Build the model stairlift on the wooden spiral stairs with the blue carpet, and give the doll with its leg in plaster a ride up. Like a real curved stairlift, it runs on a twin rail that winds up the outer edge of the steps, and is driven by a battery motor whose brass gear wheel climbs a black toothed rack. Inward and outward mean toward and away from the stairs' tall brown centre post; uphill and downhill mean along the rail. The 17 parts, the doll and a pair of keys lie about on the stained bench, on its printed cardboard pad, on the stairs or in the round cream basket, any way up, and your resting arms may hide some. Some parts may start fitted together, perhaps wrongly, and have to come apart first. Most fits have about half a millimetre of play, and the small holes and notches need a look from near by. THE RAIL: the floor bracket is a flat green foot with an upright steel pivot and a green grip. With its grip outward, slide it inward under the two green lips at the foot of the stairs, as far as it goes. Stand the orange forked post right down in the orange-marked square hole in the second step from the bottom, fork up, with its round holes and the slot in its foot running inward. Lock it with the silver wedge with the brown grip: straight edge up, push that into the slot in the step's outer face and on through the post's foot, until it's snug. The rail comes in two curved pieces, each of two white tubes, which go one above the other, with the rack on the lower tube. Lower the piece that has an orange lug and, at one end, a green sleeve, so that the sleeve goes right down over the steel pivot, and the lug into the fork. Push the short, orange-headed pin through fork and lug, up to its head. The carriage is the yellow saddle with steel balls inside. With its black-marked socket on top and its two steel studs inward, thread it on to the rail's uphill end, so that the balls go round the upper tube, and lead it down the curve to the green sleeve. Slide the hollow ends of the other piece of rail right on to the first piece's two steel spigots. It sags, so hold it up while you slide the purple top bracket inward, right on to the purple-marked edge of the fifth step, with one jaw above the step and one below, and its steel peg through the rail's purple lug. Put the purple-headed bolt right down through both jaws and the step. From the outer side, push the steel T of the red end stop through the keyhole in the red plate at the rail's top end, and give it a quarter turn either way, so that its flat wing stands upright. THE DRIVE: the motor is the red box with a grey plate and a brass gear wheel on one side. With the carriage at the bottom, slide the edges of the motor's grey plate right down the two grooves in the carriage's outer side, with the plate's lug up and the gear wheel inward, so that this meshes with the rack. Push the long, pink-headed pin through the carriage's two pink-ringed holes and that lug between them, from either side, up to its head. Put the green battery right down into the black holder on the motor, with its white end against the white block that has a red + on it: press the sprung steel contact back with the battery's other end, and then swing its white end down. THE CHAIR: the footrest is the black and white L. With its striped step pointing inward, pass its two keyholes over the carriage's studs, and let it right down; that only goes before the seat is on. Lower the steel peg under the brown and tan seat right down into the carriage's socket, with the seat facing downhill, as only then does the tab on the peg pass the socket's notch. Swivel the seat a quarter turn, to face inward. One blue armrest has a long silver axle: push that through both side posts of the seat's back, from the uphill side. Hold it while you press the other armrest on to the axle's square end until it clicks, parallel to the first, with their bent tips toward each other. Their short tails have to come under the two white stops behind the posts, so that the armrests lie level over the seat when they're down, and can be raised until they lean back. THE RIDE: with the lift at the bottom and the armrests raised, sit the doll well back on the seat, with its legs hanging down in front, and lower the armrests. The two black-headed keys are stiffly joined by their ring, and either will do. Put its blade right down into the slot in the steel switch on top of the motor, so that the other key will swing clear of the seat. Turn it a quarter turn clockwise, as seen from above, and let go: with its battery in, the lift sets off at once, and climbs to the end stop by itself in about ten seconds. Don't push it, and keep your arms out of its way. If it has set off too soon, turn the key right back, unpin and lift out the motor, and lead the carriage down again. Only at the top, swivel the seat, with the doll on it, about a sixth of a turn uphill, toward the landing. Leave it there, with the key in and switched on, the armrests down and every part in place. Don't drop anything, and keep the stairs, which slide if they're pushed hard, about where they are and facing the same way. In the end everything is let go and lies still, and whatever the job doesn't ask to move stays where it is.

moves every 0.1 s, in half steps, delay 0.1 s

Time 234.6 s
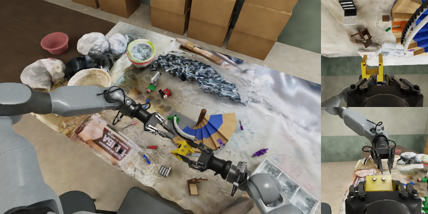C558 R520684317416521550552503585058e608651193 L513682330582534454550497587023e388617326

R500496500
R500496500
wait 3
L510506493
L523514485498500501500
L534516474
L537514471
L530510475e513522509
